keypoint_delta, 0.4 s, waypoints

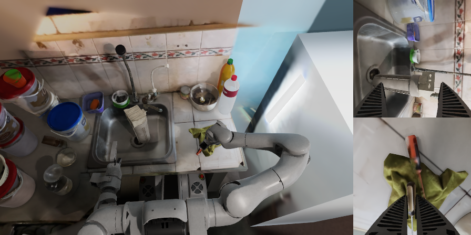R 189 1192 563, 9 95 31, -68 -18 72, 17. L -340 1064 441, -7 35 94, 1 -94 35, 118. Camera 1230, -2 85 52, 100 2 0

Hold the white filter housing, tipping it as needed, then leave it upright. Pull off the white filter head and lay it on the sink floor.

R501505499514504487490498512
